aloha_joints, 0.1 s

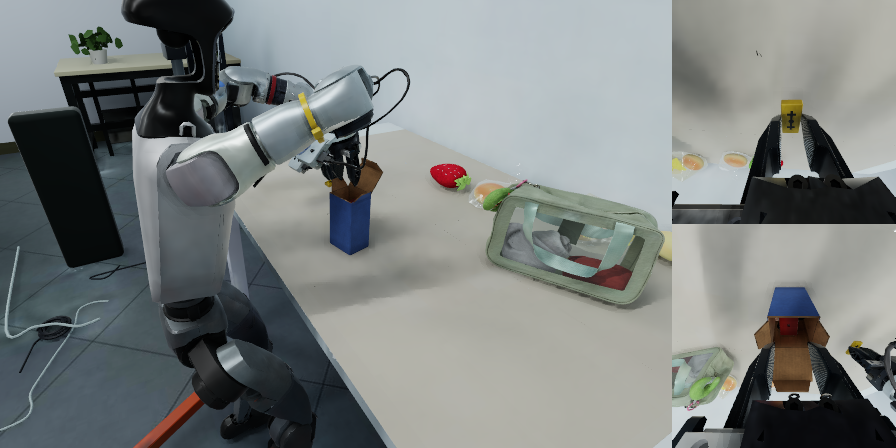R joints -123 -37 96 10 4 -40 70, 285 6 164, 20 4 -98, -25 97 -1, 37. L joints -97 66 -101 23 36 -48 -29, 350 207 69, 28 0 -96, -12 99 -4, 20. Camera -60 -638 483, 38 77 -50, 90 -45 0
[-1.690, 1.150, -1.760, 0.401, 0.623, -0.844, -0.511, 0.24, -2.139, -0.642, 1.672, 0.177, 0.075, -0.700, 1.223, 0.45]

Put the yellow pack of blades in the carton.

[-1.776, 1.144, -1.788, 0.347, 0.844, -0.900, -0.291, 0.00, -2.139, -0.642, 1.672, 0.177, 0.075, -0.700, 1.223, 0.45]
